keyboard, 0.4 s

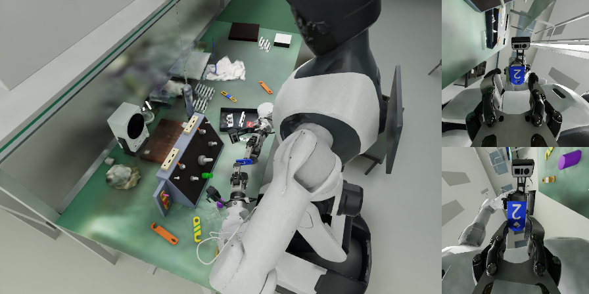R 107 798 563, -42 10 -90, 26 97 -1, 34. L 70 812 525, 7 1 100, -27 -96 3, 54. Camera 995, 0 79 62, 100 0 0

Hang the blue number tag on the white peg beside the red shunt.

R> x34 L> r1 w10 x1
